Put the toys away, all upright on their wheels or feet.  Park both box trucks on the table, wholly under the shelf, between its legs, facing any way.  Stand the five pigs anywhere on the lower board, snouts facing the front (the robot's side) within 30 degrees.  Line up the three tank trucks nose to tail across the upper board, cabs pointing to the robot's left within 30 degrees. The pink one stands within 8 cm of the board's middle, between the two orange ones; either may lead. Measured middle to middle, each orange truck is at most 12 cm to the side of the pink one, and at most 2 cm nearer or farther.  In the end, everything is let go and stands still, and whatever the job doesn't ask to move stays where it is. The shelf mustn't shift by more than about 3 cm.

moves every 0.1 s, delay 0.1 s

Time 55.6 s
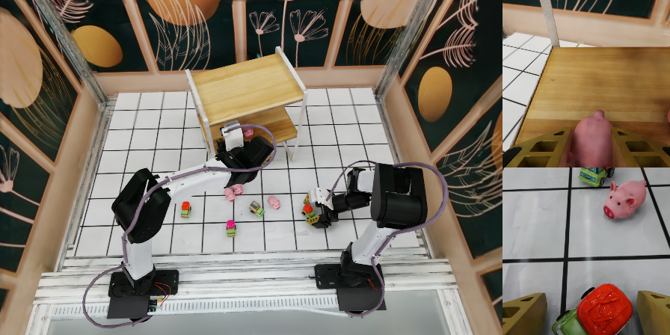C559 R544735345418557501501500600061 L480696395467536587594501535022

R500504500500502500494 L503502517501502498500
R500504499500502500494 L505504512
R500503499500501500488 L506505508
R500502500500501500488 L506505507
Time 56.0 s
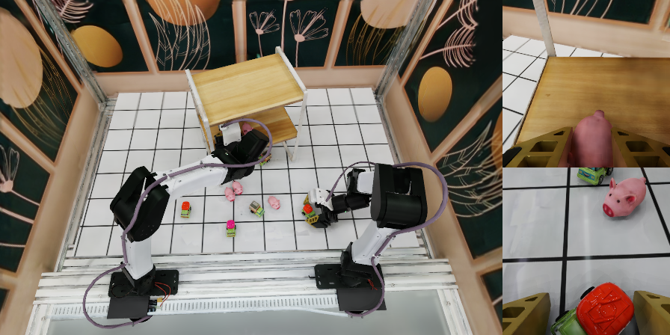C559 R544736345418557502502500600056 L479695398468535588594500534022

R500501501500501500488 L505505507
R500501501500500500488 L505505507
R501501500500500500494 L504504506
R501501499500500500494 L503500505
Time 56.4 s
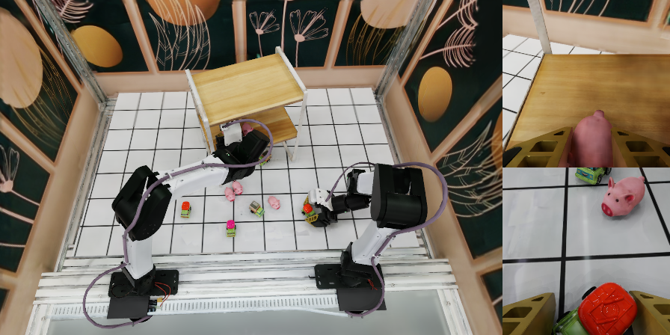C559 R544736345418557503503500600049 L480697399469536588594500533022

R501501499500500500494 L502497504
R501501499500500500504 L502497503
L502497502
L501498501
